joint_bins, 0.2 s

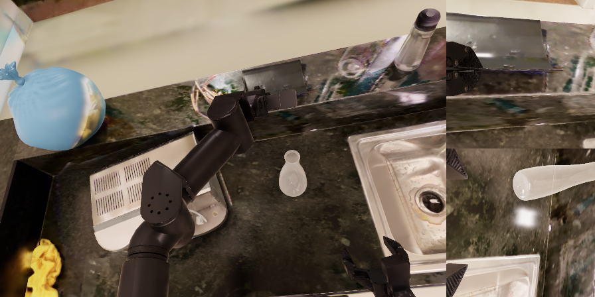R joints 59 -11 -4 -142 -6 22 2, 263 -237 121, 80 10 -59, 14 -99 3, 103. L joints 97 179 86 -41 16 26 -32, 725 -46 228, 58 -28 -77, -80 2 -60, 3. Camera 148 -28 1048, 45 16 -88, -8 -97 -22

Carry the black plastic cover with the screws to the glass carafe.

128 128 128 128 128 128 128 255 128 128 129 128 127 128 128 54
